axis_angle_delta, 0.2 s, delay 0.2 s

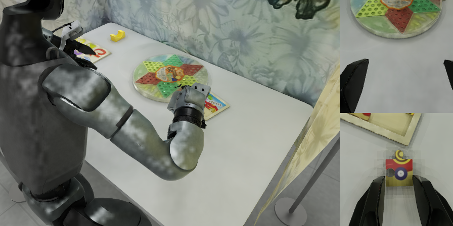R 297 -174 33, 55 9 -83, 17 -99 0, 28. L 234 187 127, 65 -48 -58, -59 -81 1, 81. Camera -156 -451 579, 55 46 -70, 64 -77 0

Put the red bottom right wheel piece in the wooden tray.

right position: 4.1 1.3 0.0; rotation: 0.00 0.03 -1.00 15.8; gripper: 2.3
left position: 0.0 0.0 0.0; gripper: 8.2
